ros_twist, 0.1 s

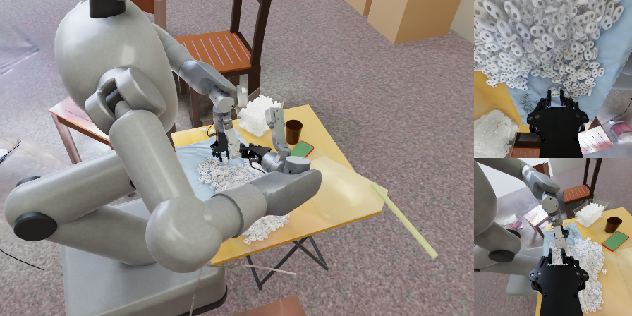R 301 -135 261, -12 90 -41, 96 0 -29, 22. L 289 64 35, 0 -4 -100, -100 -7 0, 20. Camera 1 -889 1052, 23 66 -72, 94 -33 0

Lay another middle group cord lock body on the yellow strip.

right_twist: {linear: {x: 0.000, y: 0.000, z: 0.000}, angular: {x: 0.00, y: 0.00, z: 0.00}}
right_gripper: {position: 0.023}
left_twist: {linear: {x: -0.079, y: 0.229, z: 0.038}, angular: {x: -0.02, y: 0.02, z: -0.02}}
left_gripper: {position: 0.014}
